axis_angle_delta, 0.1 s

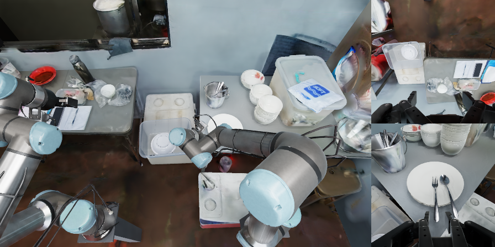R 394 -135 95, 39 -48 -79, -77 -63 1, 34. L 382 461 424, 48 2 -88, 1 100 3, 88. Camera -133 -27 1054, 55 0 -84, -2 -100 -2

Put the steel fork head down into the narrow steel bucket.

right position: 0.9 -1.4 -3.5; rotation: 0.71 -0.07 0.70 0.7; gripper: 3.4
